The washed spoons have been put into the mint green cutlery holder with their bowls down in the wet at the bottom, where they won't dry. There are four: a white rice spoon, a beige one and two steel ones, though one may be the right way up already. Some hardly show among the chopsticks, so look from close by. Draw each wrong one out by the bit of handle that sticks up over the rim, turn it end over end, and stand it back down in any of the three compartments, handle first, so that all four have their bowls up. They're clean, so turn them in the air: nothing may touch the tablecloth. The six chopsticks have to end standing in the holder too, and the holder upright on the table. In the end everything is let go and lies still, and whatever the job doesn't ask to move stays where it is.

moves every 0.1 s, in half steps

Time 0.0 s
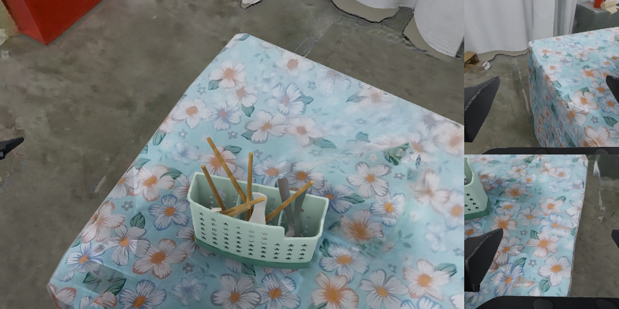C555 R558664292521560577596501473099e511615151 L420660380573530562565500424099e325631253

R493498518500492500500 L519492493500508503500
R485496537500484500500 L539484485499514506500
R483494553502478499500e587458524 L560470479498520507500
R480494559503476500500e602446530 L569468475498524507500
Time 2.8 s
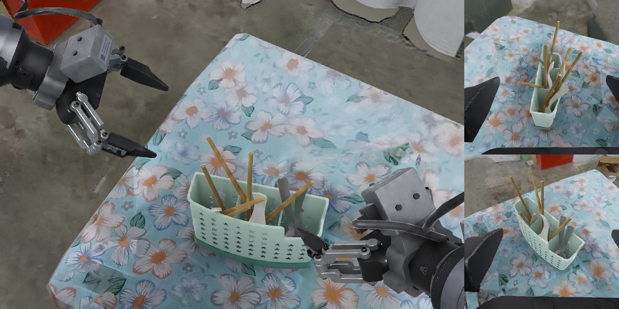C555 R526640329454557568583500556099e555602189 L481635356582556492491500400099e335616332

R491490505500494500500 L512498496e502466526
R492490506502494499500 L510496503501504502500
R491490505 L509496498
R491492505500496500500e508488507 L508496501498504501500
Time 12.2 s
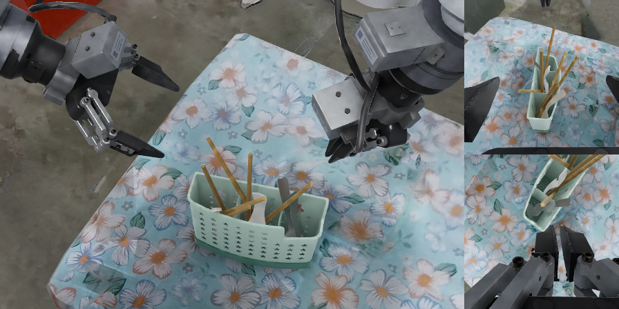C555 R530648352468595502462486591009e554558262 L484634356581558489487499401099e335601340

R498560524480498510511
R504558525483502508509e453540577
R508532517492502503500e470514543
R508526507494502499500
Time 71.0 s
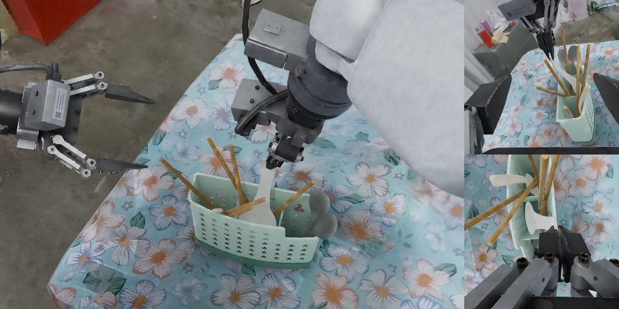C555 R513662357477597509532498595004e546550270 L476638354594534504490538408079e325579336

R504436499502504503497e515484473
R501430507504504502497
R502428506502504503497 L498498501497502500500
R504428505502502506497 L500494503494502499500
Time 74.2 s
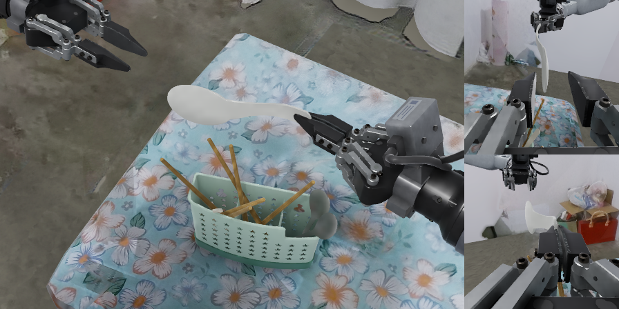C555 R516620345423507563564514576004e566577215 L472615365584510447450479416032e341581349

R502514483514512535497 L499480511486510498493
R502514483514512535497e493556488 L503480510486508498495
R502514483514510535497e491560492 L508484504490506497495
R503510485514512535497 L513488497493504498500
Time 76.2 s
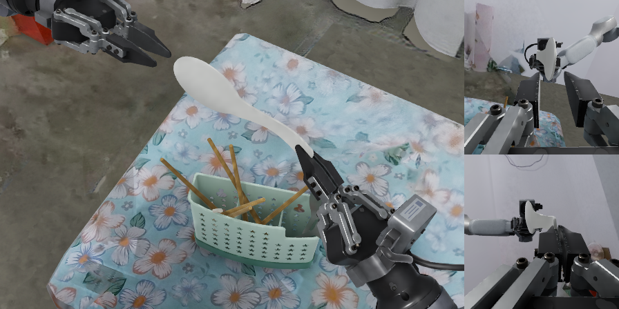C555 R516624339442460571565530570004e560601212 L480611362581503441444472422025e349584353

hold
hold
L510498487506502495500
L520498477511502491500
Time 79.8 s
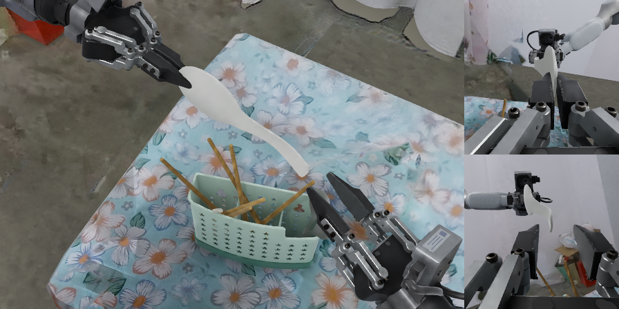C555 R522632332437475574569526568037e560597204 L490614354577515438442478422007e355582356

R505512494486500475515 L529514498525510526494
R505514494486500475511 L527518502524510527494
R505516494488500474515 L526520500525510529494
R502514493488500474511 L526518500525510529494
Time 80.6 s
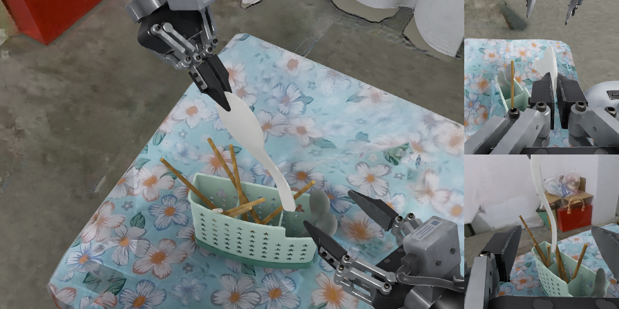C555 R525640329436516575576512563070e561585194 L501623352550564442438480424007e377567362

R504512495488498474515e494490479 L527518502525510529494
R505514496486500475510e495492481 L526520500525510529494
R506512495488502474515 L525520503525510529494
R502512493488500474511 L525518503525510529494
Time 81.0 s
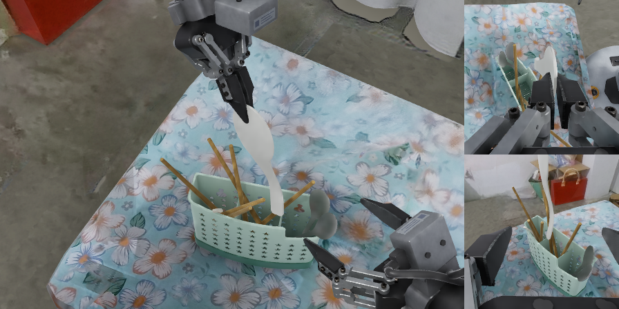C555 R527644327441536572578504562087e560583191 L506628351530582452436480425007e394557361

R499506496491498482511 L524516504522508526494
R497500500497498490506 L519514505520506523494e579450474
R503502500497500492500 L515512506516506518494e568452473
L509504508510504510494
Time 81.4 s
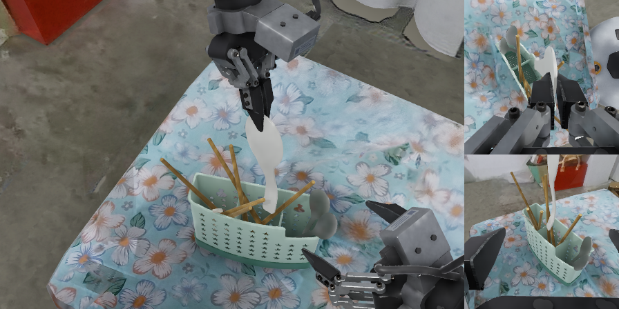C555 R527645326443543570578501563095e560581190 L510631351515591461435480426007e409549356

L509504508509502508494
L509506505511502511494
L512506499513506513494
L511508504513504513494e555474470
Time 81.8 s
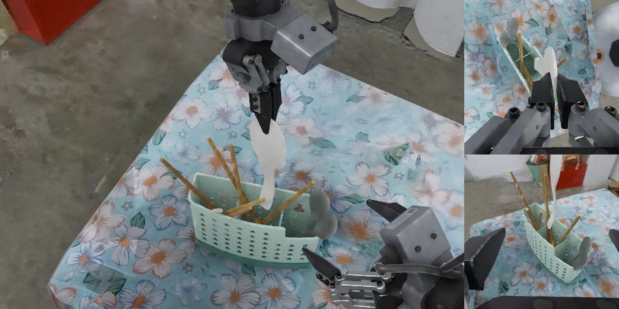C555 R527645327443543570578500563095e560581190 L511633350507594468435480427007e416546353

L509506505509502511494e545476473
L506500508506502505494
L503498508
L501498504
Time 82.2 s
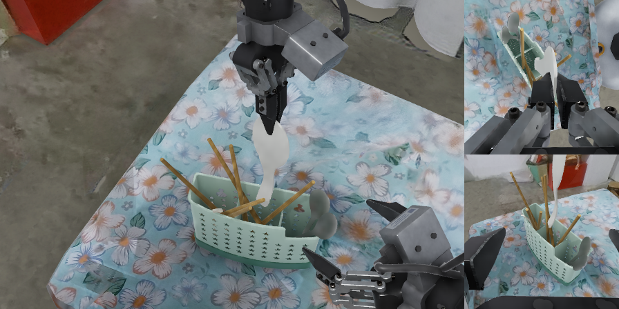C555 R527645327443543570578500563095e560581190 L512634351503595470435480427007e421544350

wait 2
L497518502500500497494
L492540503
L491564495
L495574491
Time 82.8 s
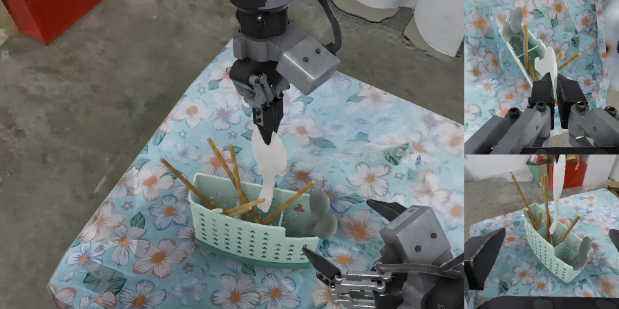C555 R527645327443543570578500563095e560581190 L512642352505596471435481426007e420548352

L497548492
L498548494
L502560496
L498562494
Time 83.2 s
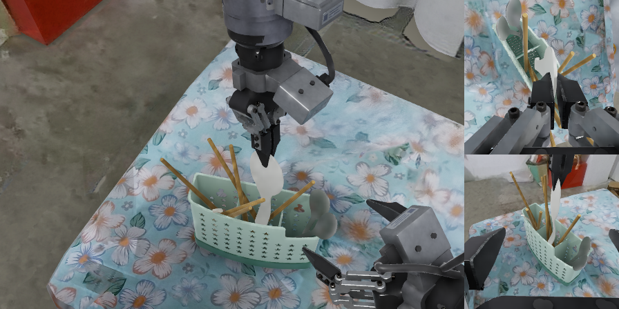C555 R527645327443543570578500563095e560581190 L512653351505595471435481427007e421554353

L498556494
L503552498
L501552494
L500538497
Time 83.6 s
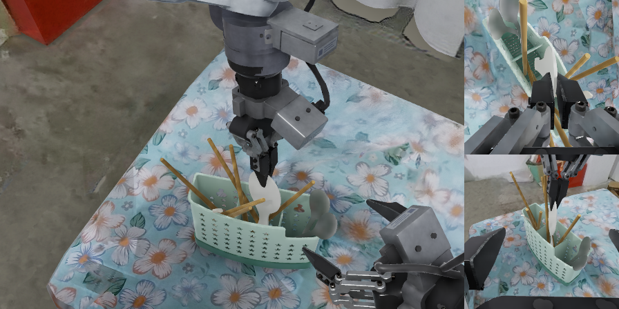C555 R527645327443543570578500563095e560581190 L512663350505595471435480427007e423559354

L502528499
L502526499
L500524497e498526504
L499520498e496524505
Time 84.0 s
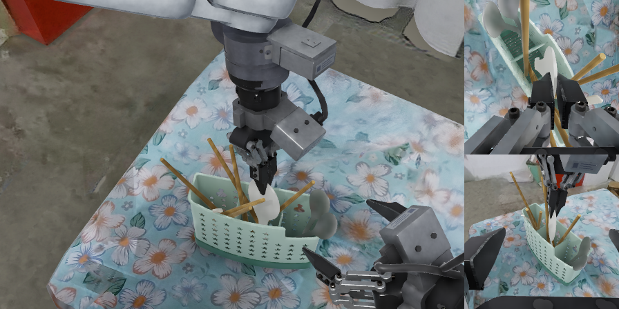C555 R527645327443543570578500563095e560581190 L512668350504596471434481427007e423563354

L502516496
L503514500
L503516500
L502516499
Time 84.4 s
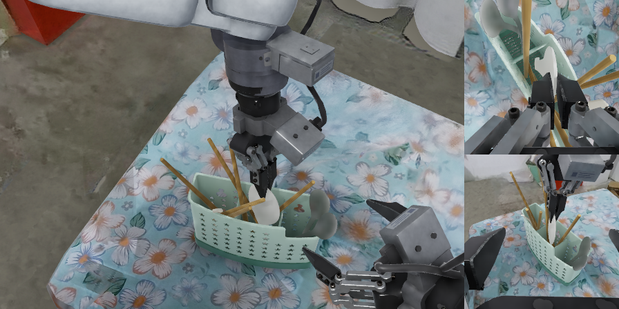C555 R527645327443543570578500563095e560581190 L512671350505595471435481427007e423565355

L500510497
L500504500
hold
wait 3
L500502497500498500514
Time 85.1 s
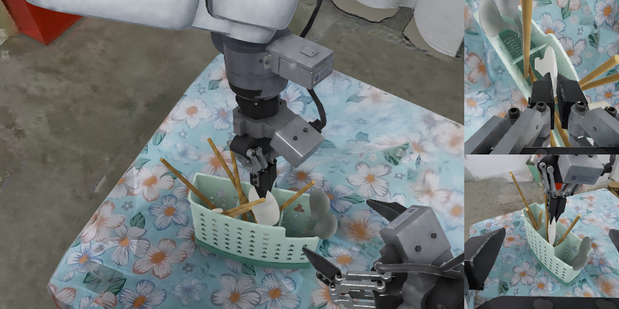C555 R527645327443543570578500563095e560581190 L512671350505596471435481426008e423566355

L500502497500498500511
L500500497498500501509
hold
hold
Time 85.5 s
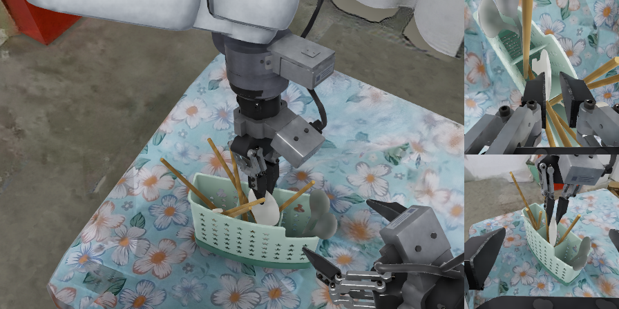C555 R527645327443543570578500563095e560581190 L512671350504595470435480426017e424566355

hold
hold
L496486505
L495474509
L495440519
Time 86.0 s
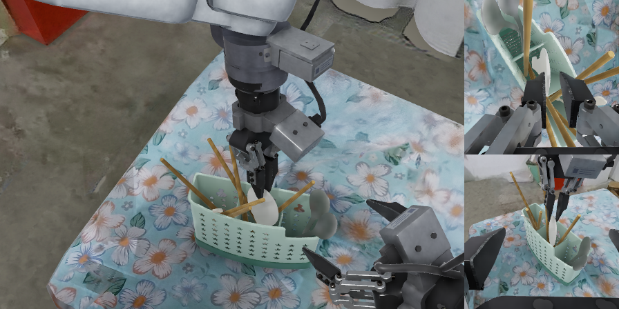C555 R527645327443543570578500563095e560581190 L511668351504595470435480427017e422564355

L496416521
L493408521499496493506
L489416516499492488506e438464515
L476440511495486481519
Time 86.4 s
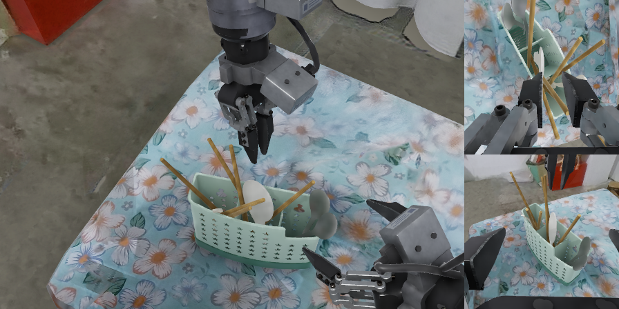C555 R527645327443543570578500563095e560581190 L509652355511595470438483423024e413557357

L473458501494484472516
L463470498492482471525
L464470490492484471517
L464468490492484471525e383504502
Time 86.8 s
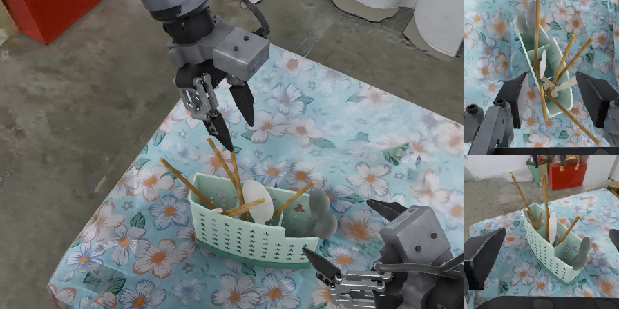C555 R527645327443543570578500563095e560581190 L503644358536588469447492416051e387558361

L464472490490484470518e385506495
L465470494492482471526
L463472498492482471518
L465470491492484471525
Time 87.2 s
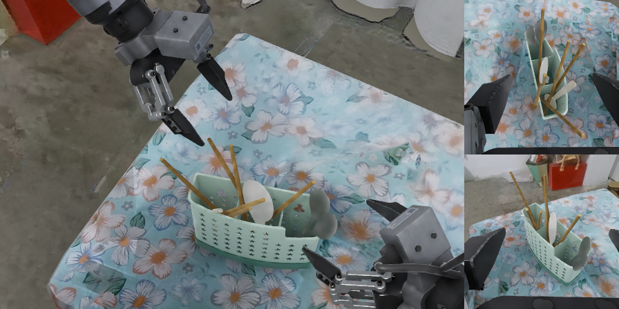C555 R527645327443543570578500563095e560581190 L495638359558576471458498409081e365562359

L465470494492482471517
L481482492494490482511
L494496489496498495500
L504496492
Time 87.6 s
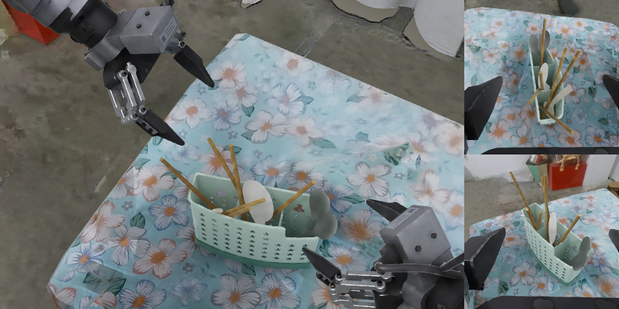C555 R527645327443543570578500563095e560581190 L492635359567569473464499407094e354565355

L503496498
hold
hold
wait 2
L499508496506496501496
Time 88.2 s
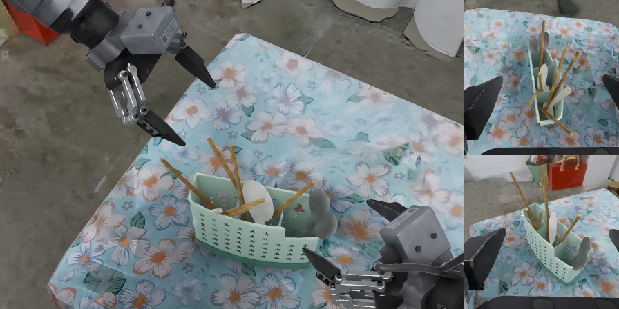C555 R527645327443543570578500563095e560581190 L492635359568569474465499406094e354565355

L498516491511492501500
L497532477518488504485
L495546471523482507487
L493554458525482509479
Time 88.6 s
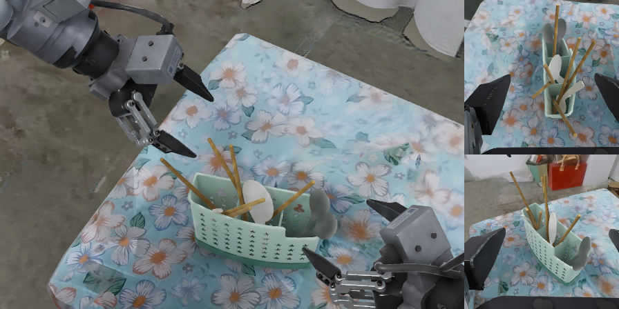C555 R527645327443543570578500563095e560581190 L492641357567574494477513404079e353566355

L493554455525482509486
L496554455525482509479
L496552452523484507486e553504520
L496552455523484507479e570504525
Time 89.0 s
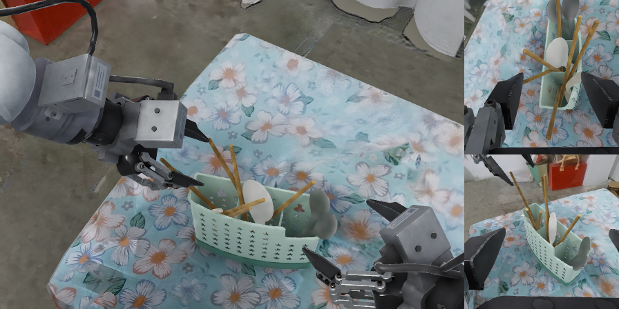C555 R527645327443543570578500563095e560581190 L492652352562576518490531405055e361569358

L495552461525482509486
L496550462522484508479
L497542464518486507486e591520516
L498532474515488506491e587504511
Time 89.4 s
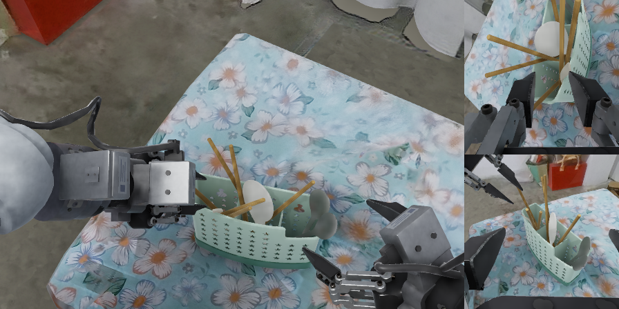C555 R527645327443543570578500563095e560581190 L492660346555575538500545411034e377573362

L496518485508496504500
L497516490507496502487
L497518492508492501487e560488502
L499522486507494502491e571478501
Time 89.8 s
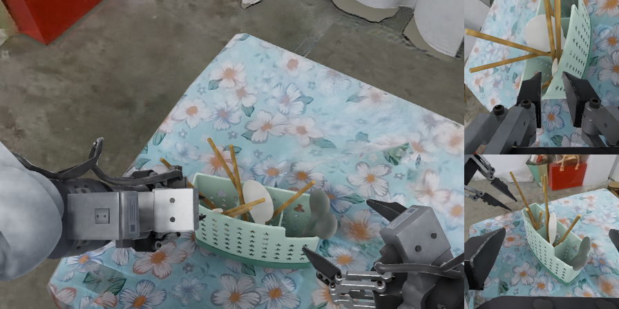C555 R527645327443543570578500563095e560581190 L491664343552573544503550413022e389573363

L499512498510496503500
L498514497508494504500
L497516492507494502500e556492494
L499514493506494501500e559482492
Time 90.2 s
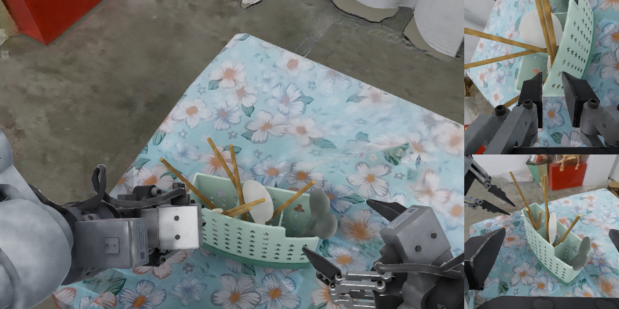C555 R527645327443543570578500563095e560581190 L491666342549571550506554416021e399572362

L498506501506498501500
L500504503
L498500504
hold
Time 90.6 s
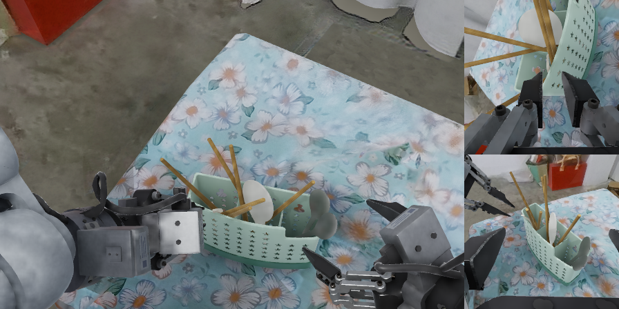C555 R527645327443543570578500563095e560581190 L491667342549571551506556417021e402571362

hold
L509512511
L516520518500502497500
L513518517
L507518515e515492496
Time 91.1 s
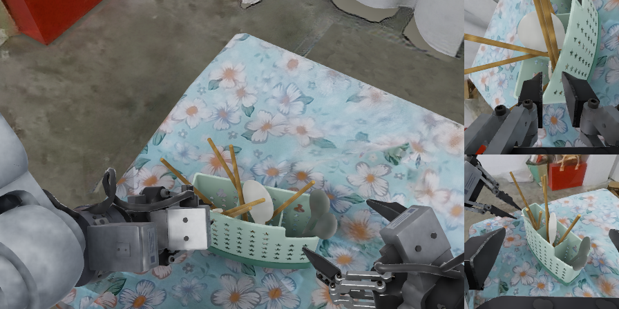C555 R527645327443543570578500563095e560581190 L494670344550570551506556417021e403571361

L508516514e518490497
L510512513
L509510511
L508510507
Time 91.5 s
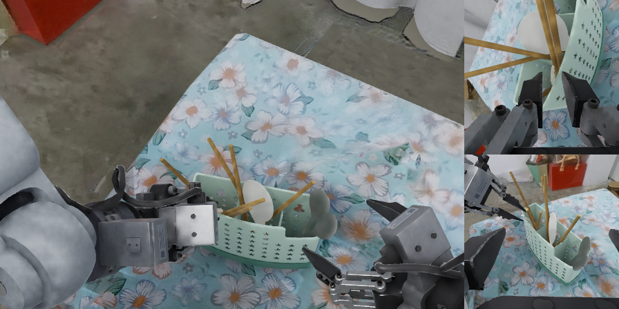C555 R527645327443543570578500563095e560581190 L496672347550570551506556417021e405570361

L505512506
L508514507
L505512506
L502506503500500500479
